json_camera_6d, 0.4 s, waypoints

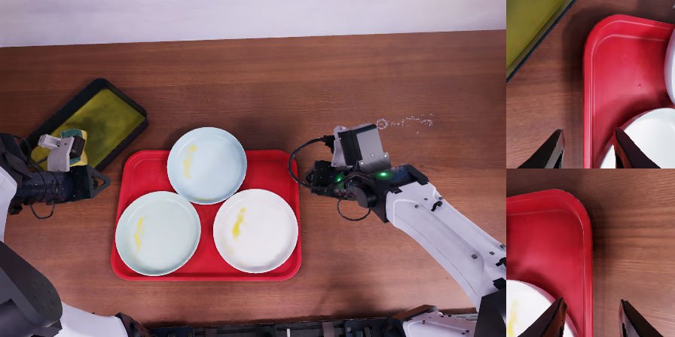R 131 24 753, -38 0 92, 91 16 38, 32. L -327 31 748, 40 0 92, 91 -16 -39, 32. Camera 789, 0 -37 -93
{"right": {"position": [0.131, 0.024, 0.753], "rotation": [0.148, -0.987, 0.067, 0.912, 0.162, 0.378], "gripper": 0.032}, "left": {"position": [-0.327, 0.031, 0.748], "rotation": [-0.145, -0.987, 0.064, 0.906, -0.158, -0.393], "gripper": 0.032}}

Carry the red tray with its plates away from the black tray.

{"right": {"position": [0.104, 0.044, 0.801], "rotation": [0.146, -0.987, 0.070, 0.912, 0.162, 0.377], "gripper": 0.032}, "left": {"position": [-0.301, 0.049, 0.803], "rotation": [-0.149, -0.986, 0.069, 0.901, -0.165, -0.401], "gripper": 0.032}}
